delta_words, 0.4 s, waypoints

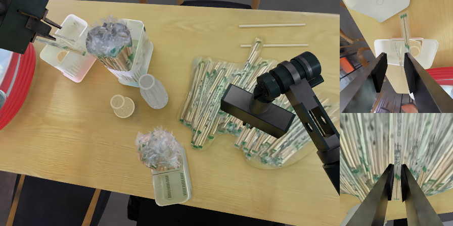R 97 750 160, 1 100 0, 86 -1 -51, 10. L -393 592 381, 15 96 22, -53 26 -81, 26. Camera 788, -15 96 25, 99 15 0

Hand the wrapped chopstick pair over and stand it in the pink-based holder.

R left 30 up 59 away 3 tipaway 6 ccw 11 tipleft 5 close 6 L right 18 up 58 near 20 tipnear 6 ccw 6 tipright 3 open 1
